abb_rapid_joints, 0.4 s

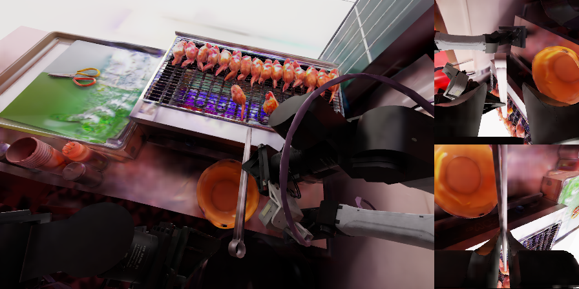R joints 56 70 72 -65 -22 -103, 139 -79 321, -7 56 -83, 29 80 52, 8. L joints -82 52 56 -40 27 101, -4 34 362, -35 -77 -53, 10 54 -84, 55. Camera 32 25 702, 42 -9 -90, -10 -99 5
T_ROB_R: MoveAbsJ [55.5,69.7,72.3,-65.4,-21.6,-103.4], vmax, fine, tool0;
T_ROB_R: g_MoveTo 8.1;
T_ROB_L: MoveAbsJ [-82.0,52.4,55.8,-40.2,27.2,101.2], vmax, fine, tool0;
T_ROB_L: g_MoveTo 54.7;

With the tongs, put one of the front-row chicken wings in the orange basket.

T_ROB_R: MoveAbsJ [55.5,69.7,72.3,-65.4,-21.6,-103.2], vmax, fine, tool0;
T_ROB_R: g_MoveTo 0.0;
T_ROB_L: MoveAbsJ [-86.1,60.6,54.4,-28.6,23.7,98.5], vmax, fine, tool0;
T_ROB_L: g_MoveTo 49.7;
